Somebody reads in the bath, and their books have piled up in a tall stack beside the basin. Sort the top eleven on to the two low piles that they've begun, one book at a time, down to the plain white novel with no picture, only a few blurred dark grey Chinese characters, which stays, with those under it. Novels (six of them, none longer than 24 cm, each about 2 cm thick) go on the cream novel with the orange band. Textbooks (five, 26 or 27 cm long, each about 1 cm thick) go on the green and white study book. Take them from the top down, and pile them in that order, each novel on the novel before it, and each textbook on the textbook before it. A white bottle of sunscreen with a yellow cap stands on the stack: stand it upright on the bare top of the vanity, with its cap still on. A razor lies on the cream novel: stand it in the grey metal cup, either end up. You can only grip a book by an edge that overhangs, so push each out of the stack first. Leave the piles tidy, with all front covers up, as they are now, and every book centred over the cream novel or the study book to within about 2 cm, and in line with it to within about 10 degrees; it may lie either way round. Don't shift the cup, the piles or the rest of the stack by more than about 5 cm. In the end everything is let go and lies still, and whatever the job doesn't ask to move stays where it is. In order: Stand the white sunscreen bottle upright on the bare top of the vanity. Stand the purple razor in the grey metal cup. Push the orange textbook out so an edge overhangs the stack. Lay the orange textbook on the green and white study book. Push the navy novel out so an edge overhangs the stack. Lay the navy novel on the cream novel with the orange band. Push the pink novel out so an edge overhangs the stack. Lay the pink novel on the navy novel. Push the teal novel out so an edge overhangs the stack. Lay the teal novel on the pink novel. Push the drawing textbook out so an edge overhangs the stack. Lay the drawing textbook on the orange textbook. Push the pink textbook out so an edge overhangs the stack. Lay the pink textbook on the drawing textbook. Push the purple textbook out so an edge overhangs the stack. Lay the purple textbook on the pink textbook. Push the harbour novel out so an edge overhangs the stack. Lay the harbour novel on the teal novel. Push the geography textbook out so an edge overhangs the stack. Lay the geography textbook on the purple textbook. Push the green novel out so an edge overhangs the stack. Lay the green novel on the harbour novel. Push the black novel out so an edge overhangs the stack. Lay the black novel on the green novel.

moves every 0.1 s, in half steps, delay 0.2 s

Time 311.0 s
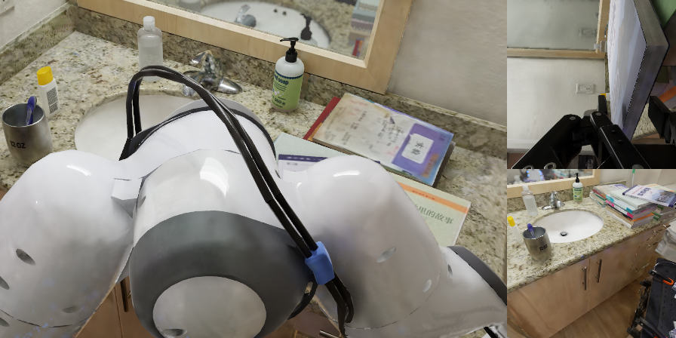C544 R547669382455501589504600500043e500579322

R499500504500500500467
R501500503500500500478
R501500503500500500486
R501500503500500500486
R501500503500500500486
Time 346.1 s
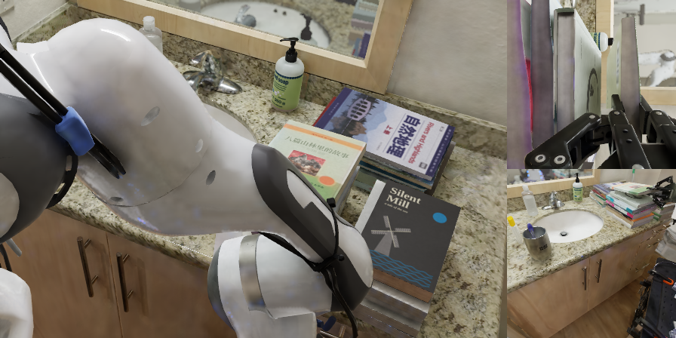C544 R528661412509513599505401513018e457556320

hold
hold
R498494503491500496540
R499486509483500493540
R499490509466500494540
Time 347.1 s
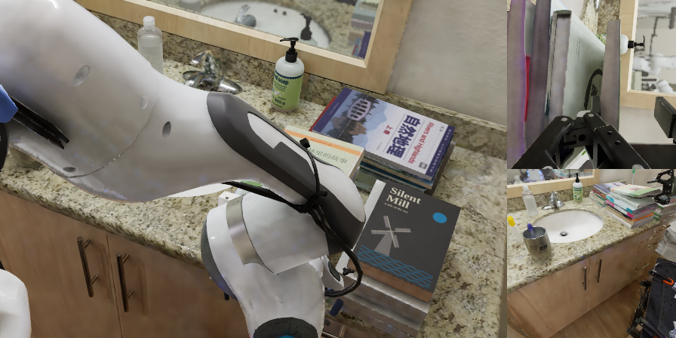C544 R527660412507536593504407536059e444555319

R502508448464504500500
R500502432468504500500
R512476433465498498500
R525452438460494495500
R554468467462488489500
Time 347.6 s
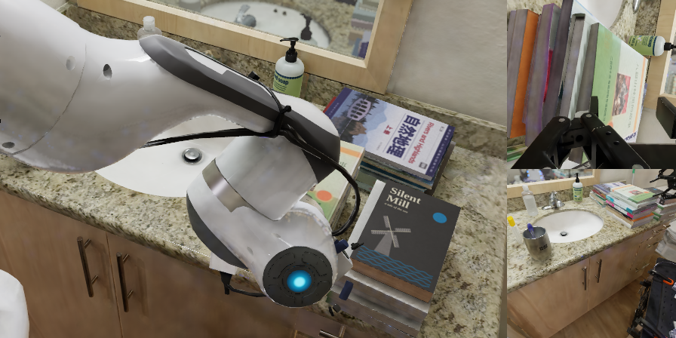C544 R526658405505556583504417555060e433555318

R577490497467480485500
R584516516473478486500
R598538530475474488500
R610548541476472486500
R603546544479474488500
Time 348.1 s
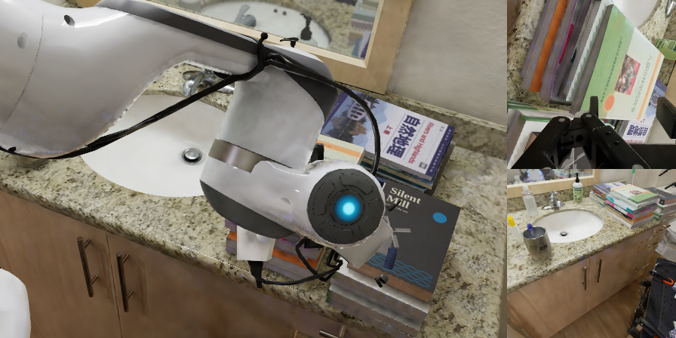C544 R534652399501572570490431571060e433556317

R605532555480472487500
R605520562478468485500
R590512559483474486500
R587498568483472486500
R583488573483470486500
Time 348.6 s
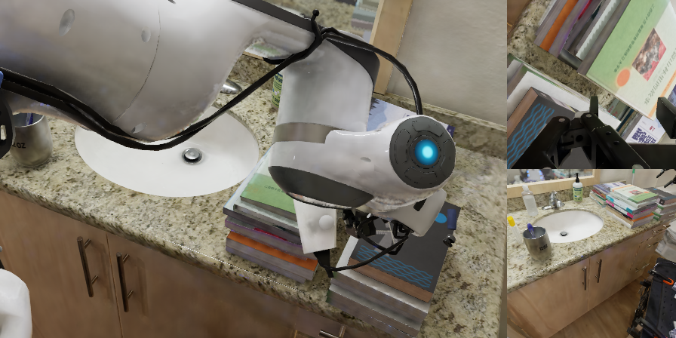C544 R548654404497582558472444578060e450555321

R572488568485472487500
R573476581483468489500
R576470588480462487500
R583474595478458485500
R590482600478456485500
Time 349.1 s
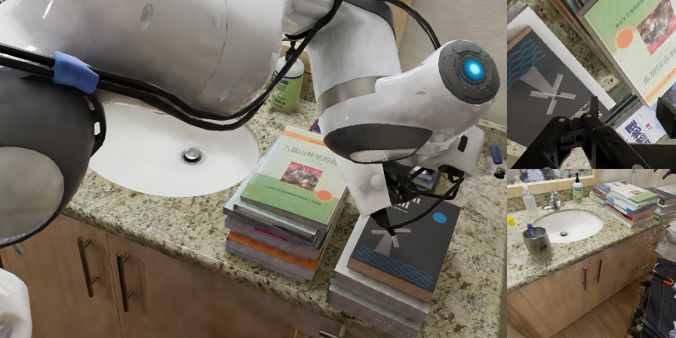C544 R559648411497589545453459578060e462558324

R574500584484468492500
R580522581484468492500
R587536578482464490500
R574538569487470494500
R577552569487470494500
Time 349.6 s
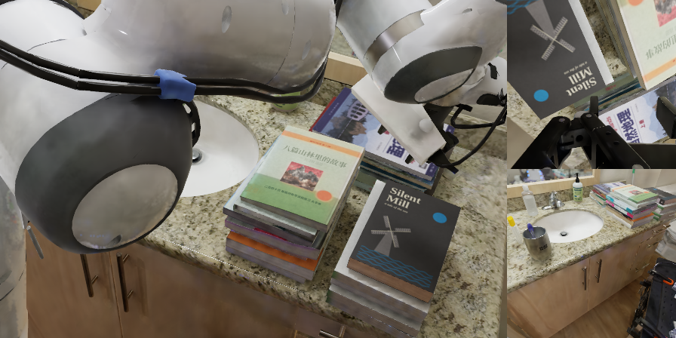C544 R571643420499596530434477571060e476564330

R582564565486468493500
R578566560484466492500
R581576562484464492500
R581586562484464492500
R581590562485464490500
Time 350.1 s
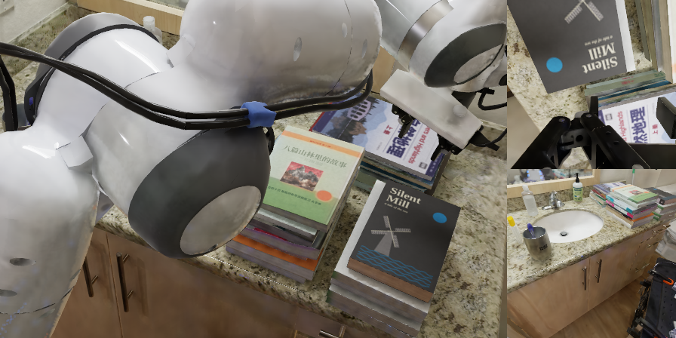C544 R583650426502599516422491562060e490575338

R568596556488468492500
R554596549492474494500
R540590541495478497500
R530580535497482498500
R522562532498484499500
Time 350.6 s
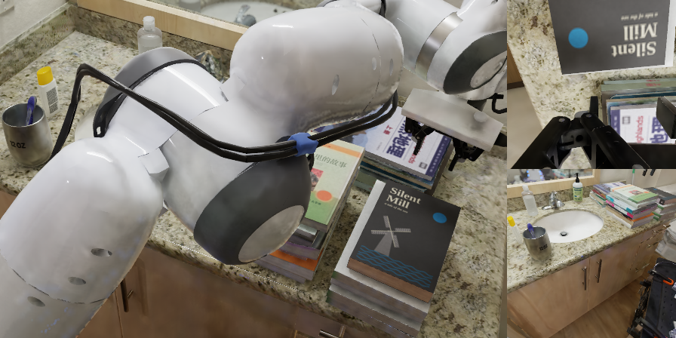C544 R592661429505599509415500553060e497585345

R516554530501486498500
R511552529503488499500
R508552527503488499500
R507554529503490499500
R507556529503490499500
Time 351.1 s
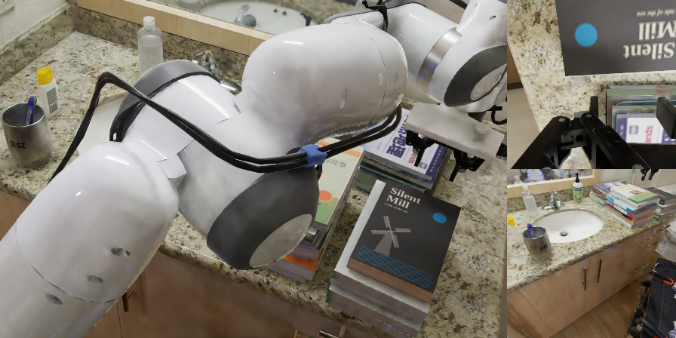C544 R594666429505600507414500551060e500589347

R507558529504490498500
R507558529504490498500
R507552529504490498500
R504546527504490498500
R504542527504490498500
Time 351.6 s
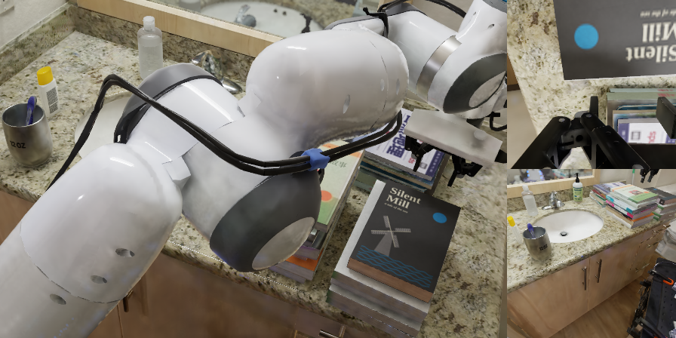C544 R594669429504600507414500551060e500591348

R504538527504490498500
R504538527504490498500
R504538527504490498500
R501536523503492499500
R502526516503494499500
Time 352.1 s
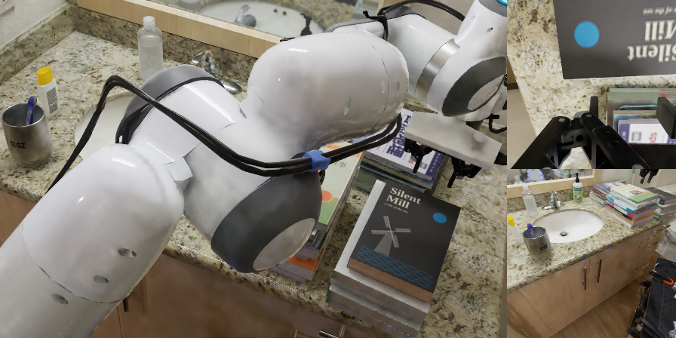C544 R595671431505600508413500549060e501592348

R502512508
R502498504
R500492500
R500490500
R498492499
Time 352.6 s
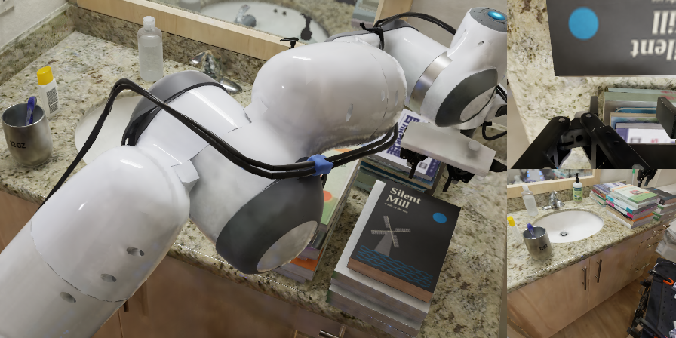C544 R595675433505600508411501546060e501593349

R498492499
R497494498
R497496498
R497498498
R498500496
